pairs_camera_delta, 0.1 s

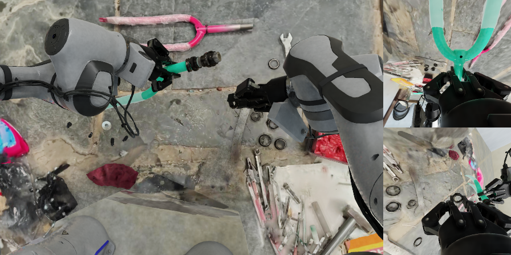R 120 -71 782, -69 9 72, -68 -42 -60, 34. L -48 -157 793, 56 1 83, -10 -99 8, 26. Camera 993, -9 -7 -99

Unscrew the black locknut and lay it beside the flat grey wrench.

R: position x=-4 y=+18 z=+26 rotation rx=-6.5 ry=+7.1 rz=+6.3 grip=-34 | L: position x=+1 y=+3 z=+0 rotation rx=+0.1 ry=+0.0 rz=+0.5 grip=-26
